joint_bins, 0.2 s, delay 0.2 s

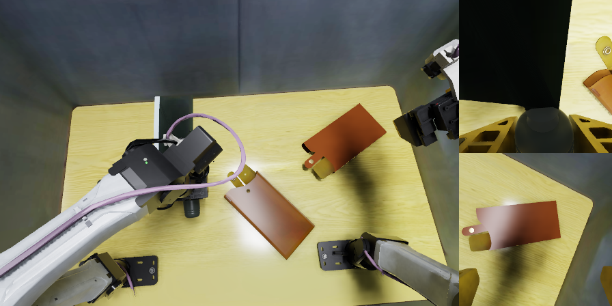R joints -12 76 97 -84 -5 -37, 269 -350 299, 46 0 -89, 40 -89 21, 93. L joints -49 87 69 -67 -2 -49, 191 102 123, 10 -5 -99, 1 -100 5, 37. Camera 94 17 697, 28 -2 -96, -7 -100 0

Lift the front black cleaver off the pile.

128 128 128 128 128 128 255 129 119 118 148 121 153 0
